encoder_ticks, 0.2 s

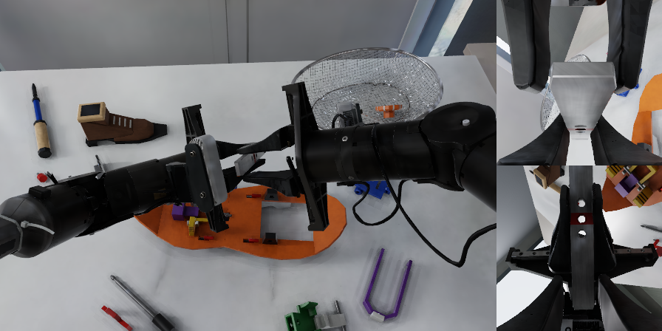R joints 18 98 -67 75 51 27, 360 -22 236, 26 84 -48, -70 -18 -69, 28. L joints -25 112 -61 60 -47 3, 405 -22 187, 45 -86 -24, -70 -18 -69, 18. Camera 83 -6 643, 56 -2 -83, -3 -100 0
2247,3162,1287,2898,2623,2352,28,1759,3320,1351,2728,1516,2077,18

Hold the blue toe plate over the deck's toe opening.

2161,3105,1302,2845,2707,2361,45,1774,3301,1332,2653,1586,2008,0
